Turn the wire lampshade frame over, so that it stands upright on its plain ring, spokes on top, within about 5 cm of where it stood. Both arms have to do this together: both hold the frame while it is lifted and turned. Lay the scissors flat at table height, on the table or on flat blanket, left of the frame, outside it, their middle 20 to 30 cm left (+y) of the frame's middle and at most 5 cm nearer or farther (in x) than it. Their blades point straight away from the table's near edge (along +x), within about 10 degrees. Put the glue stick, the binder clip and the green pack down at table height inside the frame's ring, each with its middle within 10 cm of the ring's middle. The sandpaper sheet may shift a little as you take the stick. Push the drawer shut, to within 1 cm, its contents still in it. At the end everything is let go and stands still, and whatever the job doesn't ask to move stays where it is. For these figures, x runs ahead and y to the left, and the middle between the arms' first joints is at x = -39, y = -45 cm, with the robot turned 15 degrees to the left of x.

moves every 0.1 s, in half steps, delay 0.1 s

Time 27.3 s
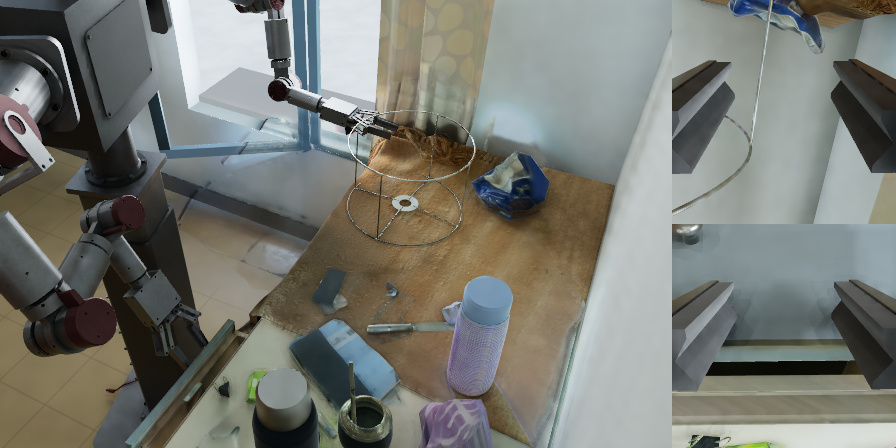C540 R427768457544587479544500590050e387692412 L543729618591512460539513591051e455661683

R536502476e470500484 L532502475509510486500
R520506480 L520500488505504495500
R513506485 L505500497
R506504491e483502497 L503500504
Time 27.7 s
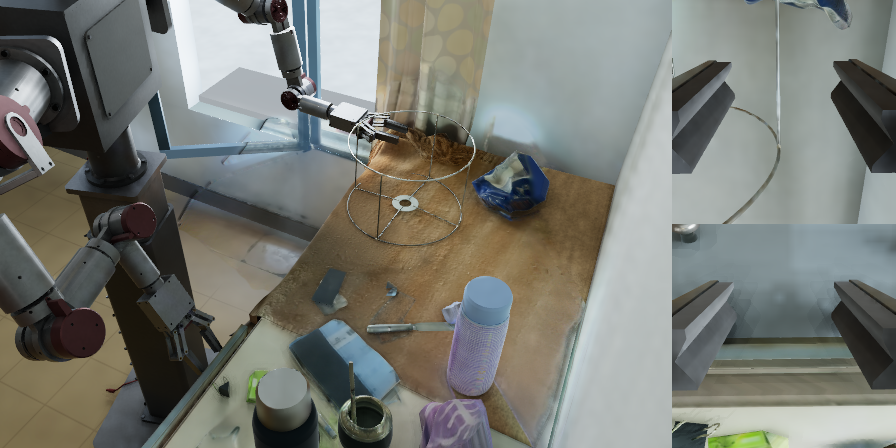C540 R434768454545587479544499590050e385692410 L548729614588505453547501588051e457666676

R501502494e480502500 L503500504
R497504496 L503500505
R500504498
R499504496
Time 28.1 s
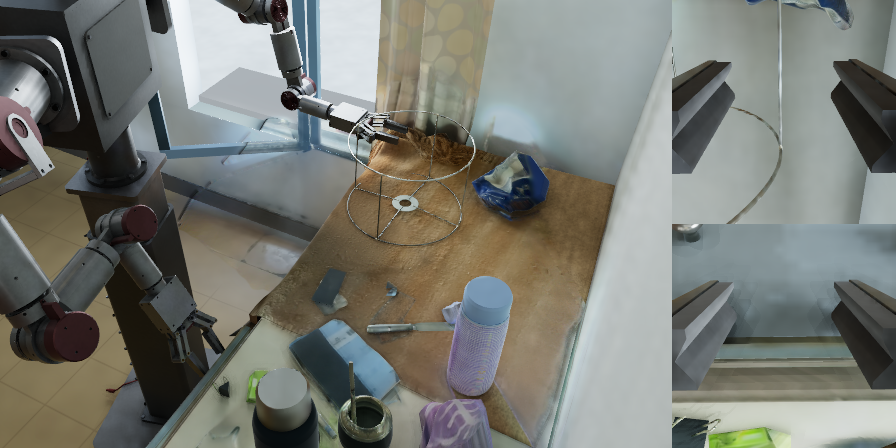C540 R436768453545587478544500590050e383692410 L548729614588505453547501588051e457666676

R499504496
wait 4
R502500500
R504500497
R504500497
R504500497e474502503
R505500497e468504504
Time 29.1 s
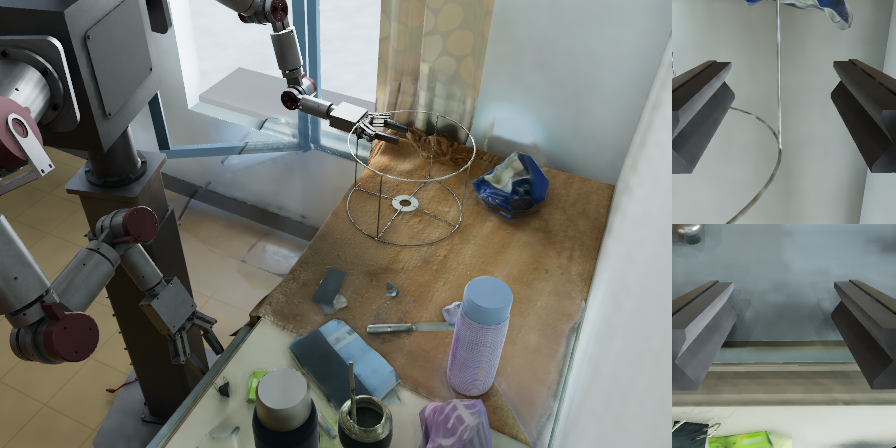C540 R436769453545587478544500590050e383692410 L548729614588505453547501588051e457665676

hold
hold
R504500499
R506500499
